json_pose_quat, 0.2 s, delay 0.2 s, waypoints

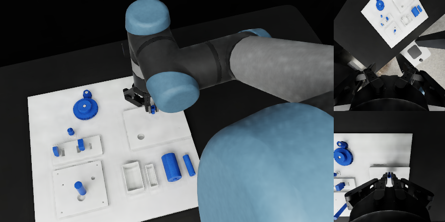R 566 -93 57, -1 0 -100, -5 -100 0, 12. L 326 249 324, 1 1 -100, -69 -73 -2, 85. Camera 149 6 757, 48 -16 -86, -30 -95 1
{"right": {"position": [0.566, -0.093, 0.057], "rotation": [0.001, 1.000, -0.025, -0.003], "gripper": 0.012}, "left": {"position": [0.326, 0.249, 0.324], "rotation": [0.008, -0.929, 0.370, -0.001], "gripper": 0.085}}

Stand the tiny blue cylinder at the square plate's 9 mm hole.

{"right": {"position": [0.566, -0.093, 0.085], "rotation": [0.001, 1.000, -0.025, -0.001], "gripper": 0.000}}
